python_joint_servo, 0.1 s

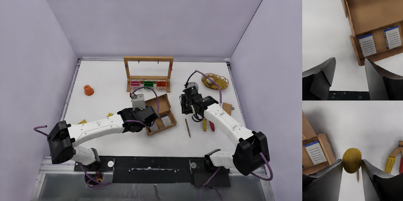R joints 26 76 56 -38 13 17, 282 -193 131, 54 2 -84, 6 -100 2, 32. L joints -64 83 63 -47 -35 -63, 206 62 144, 65 -1 -76, 9 -99 9, 56. Camera -149 10 974, 50 0 -87, 1 -100 1
right.servo_j([0.455, 1.331, 0.969, -0.670, 0.228, 0.303])
right.gripper.move(0.032)
left.servo_j([-1.117, 1.447, 1.098, -0.828, -0.612, -1.093])
left.gripper.move(0.056)

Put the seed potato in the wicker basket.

right.servo_j([0.319, 1.311, 0.993, -0.706, 0.141, 0.204])
right.gripper.move(0.021)
left.servo_j([-1.168, 1.615, 1.213, -0.958, -0.626, -1.296])
left.gripper.move(0.057)
